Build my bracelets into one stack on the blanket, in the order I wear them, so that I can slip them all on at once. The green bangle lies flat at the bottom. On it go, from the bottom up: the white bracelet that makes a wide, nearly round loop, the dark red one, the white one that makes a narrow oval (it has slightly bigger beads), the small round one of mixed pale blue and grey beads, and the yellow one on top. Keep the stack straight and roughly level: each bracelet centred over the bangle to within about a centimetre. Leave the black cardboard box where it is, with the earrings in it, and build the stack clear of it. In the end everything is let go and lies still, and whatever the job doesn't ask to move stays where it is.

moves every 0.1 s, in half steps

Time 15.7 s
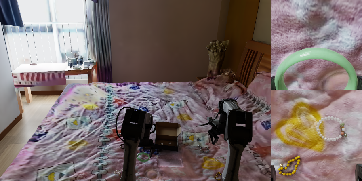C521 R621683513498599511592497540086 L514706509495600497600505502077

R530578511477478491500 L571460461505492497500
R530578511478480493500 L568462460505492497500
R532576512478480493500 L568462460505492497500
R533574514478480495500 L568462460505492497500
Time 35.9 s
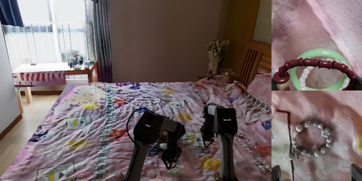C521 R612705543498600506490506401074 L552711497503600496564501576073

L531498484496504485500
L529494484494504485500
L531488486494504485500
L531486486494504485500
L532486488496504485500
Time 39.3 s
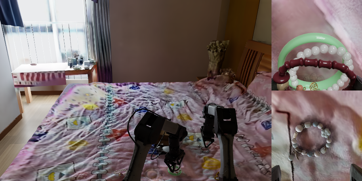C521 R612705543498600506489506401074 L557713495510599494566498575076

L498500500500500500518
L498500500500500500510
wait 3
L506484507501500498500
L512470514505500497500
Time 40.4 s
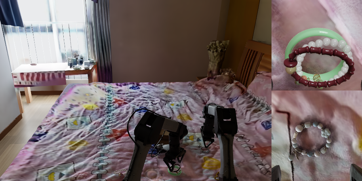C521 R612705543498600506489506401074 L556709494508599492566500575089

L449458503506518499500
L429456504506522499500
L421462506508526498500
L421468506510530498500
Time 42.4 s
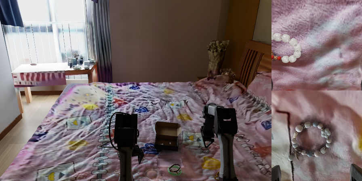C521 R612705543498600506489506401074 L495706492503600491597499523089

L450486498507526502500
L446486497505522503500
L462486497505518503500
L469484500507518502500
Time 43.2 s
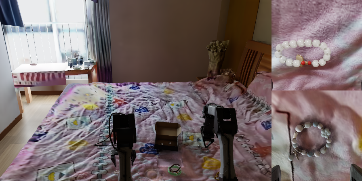C521 R612705543498600506489506401074 L485706491501600491600499508089

L473486501504510501500
L474486503504508501500
L478486502504508501500
L485486504505506503500
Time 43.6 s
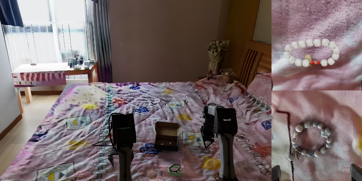C521 R612705543498600506489506401074 L482706491501600491600499504089

L489486505505504503500
L491486504505502503500
L491486504504502501500
L491486504
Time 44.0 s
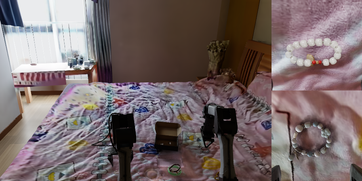C521 R612705543498600506489506401074 L481706490501600491600499503089

L493486506506502500500
L496486507507500502500
L498488507
L498492507
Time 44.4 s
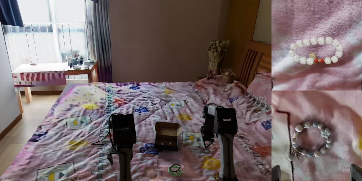C521 R612705543498600506489506401074 L481704491500600493600500503089

L500496506
L499496504
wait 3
L499514502500498498500
L498530500498496499500
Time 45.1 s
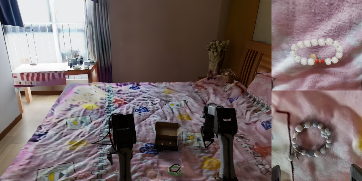C521 R612705543498600506489506401074 L480704492500600494600500503089

L500546498495496497500
L501556489491496496500
L505556478484496496500
L507552478486496495500
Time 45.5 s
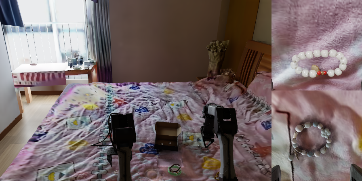C521 R612705543498600506489506401074 L480708493500600495600500504089

L506548482489496497500
L505548480489498497500
L507548478489498497500
L507542478489498497500
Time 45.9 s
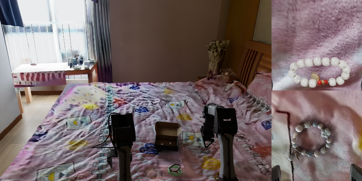C521 R612705543498600506489506401074 L479711494500600495600501505089

L507542478489498497500
L505542480489498497500
L507542478489498497500
L507538478489500497500
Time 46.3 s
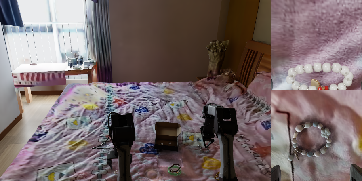C521 R612705543498600506489506401074 L479714494500600495600501505089

L507532478489500497500
L507528478489500497500
L507528478491500496500
L507528480491500496500
L507526478489500497500
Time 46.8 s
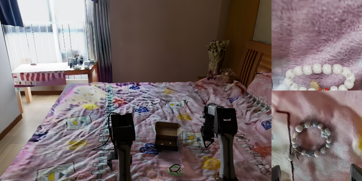C521 R612705543498600506489506401074 L480715493500600494600500505089

L506520482491500498500
L504512491
L503506495
hold
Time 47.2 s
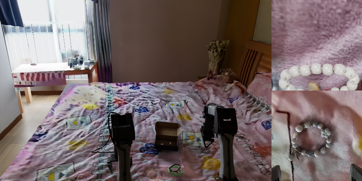C521 R612705543498600506489506401074 L480717491501600491600500505090

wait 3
L500502500
L500504500
L500502500500500500495
L502502500500500500495
L500500500500500500492
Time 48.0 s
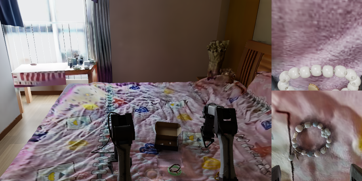C521 R612705543498600506489506401074 L480718491501600491600500505084

L500500500500500500492
L500500500500500500492
L500500500500500500492
L500498500500500500492
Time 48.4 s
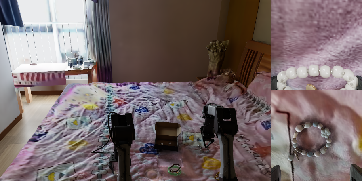C521 R612705543498600506489506401074 L480718491501600491600500505075

L500500500500500500492
L500500500500500500495
L500500500500500500495
L499484511504500499506
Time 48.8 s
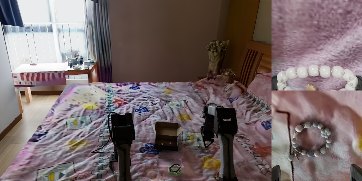C521 R612705543498600506489506401074 L480718491501600491600500505075

L497468521506500500500
L496450524508500500500
L494436526511500501500
L510444516508506500500
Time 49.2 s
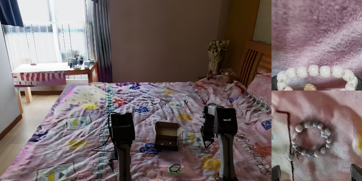C521 R612705543498600506489506401074 L480715491501599488600500505075

L524452506506512500500
L546452509508520500500
L560446516512528499500
L570448523514534498500
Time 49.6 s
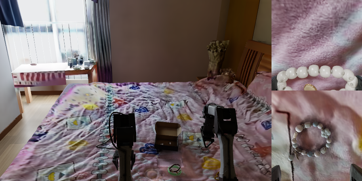C521 R612705543498600506489506401074 L488710489500599487600499494075

L575456526516536498500
L578466523514538497500
L579470519514538497500
L582468520514538497500
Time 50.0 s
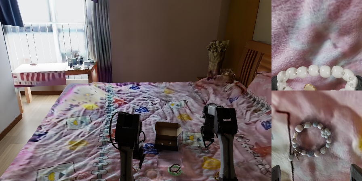C521 R612705543498600506489506401074 L499708490498599489597500476075

L584470520513540495500
L582470522513540495500
L584474520509540496500
L585478519507540496500
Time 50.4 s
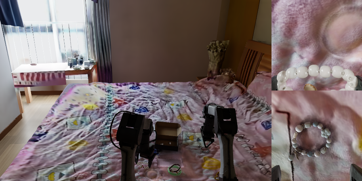C521 R612705543498600506489506401074 L514705492497600495588500453075

L585482515505540497500
L582484512505540497500
L584482514506542499500
L584484514506542499500
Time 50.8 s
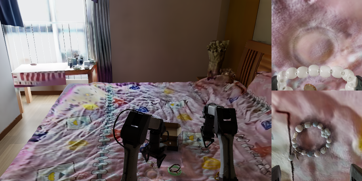C521 R612705543498600506489506401074 L526705492497600496578500438075

L584484514506542499500
L582486514506542499500
L584486514506542499500
L582488512506542500500
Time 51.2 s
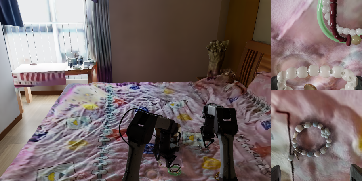C521 R612705543498600506489506401074 L540705493497600498563500423075

L575488512506540500500
L555488513506532500500
L547492513504528499500
L540494512504524499500
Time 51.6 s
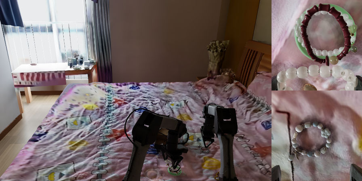C521 R612705543498600506489506401074 L551705493496600499548501412075

L540496510504522499500
L535494509504520501500
L532492510506518499500
L523490511506514499500
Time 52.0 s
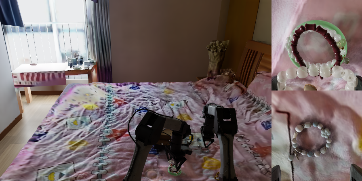C521 R612705543498600506489506401074 L555706493495600499542501409075

L517494508504510499500
L513500511504506499500
L511506510504506499500
L511508510504506499500
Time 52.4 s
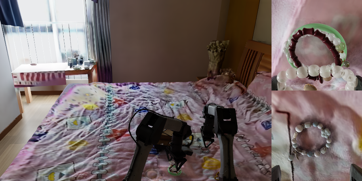C521 R612705543498600506489506401074 L556708493495600500540502408075

L508504506504506499500
L505502503
L504500501
hold
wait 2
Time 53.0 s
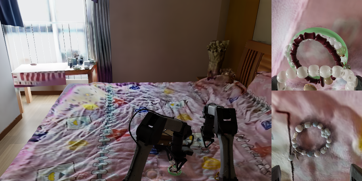C521 R612705543498600506489506401074 L556708494496600501539502408075

hold
hold
hold
hold
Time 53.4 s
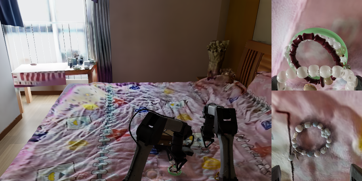C521 R612705543498600506489506401074 L556708494495600501538503407075

hold
hold
R501520504501500496500
R502536508503500495500
R503550505500502494500
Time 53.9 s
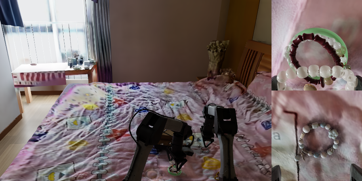C521 R613706545499599510489510401074 L556708494495600501537503407075

R500550494494500493500
R499548490492500494500 L503504503
R502542491495500495500 L505508503
R502538491495500497500 L504508501
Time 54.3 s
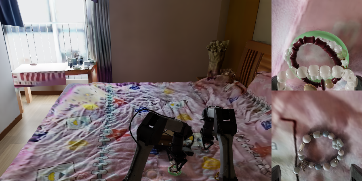C521 R614711546500600510488510401074 L557709494496600501537503407075

R499538490493500498500 L504508499
R499534488493500498500 L504506499
R498532490495500497500 L502510500
R499532490495500497500 L500512500
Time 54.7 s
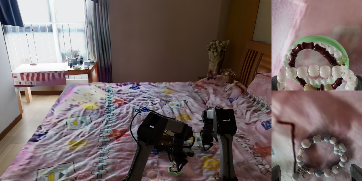C521 R614714546500600510488510401074 L558710494496600502537503407075

R499532490495500497500 L498512500
R499530488493500498500 L497510497
R498524486493498498500 L495506495
R499520488495498497500 L495506495
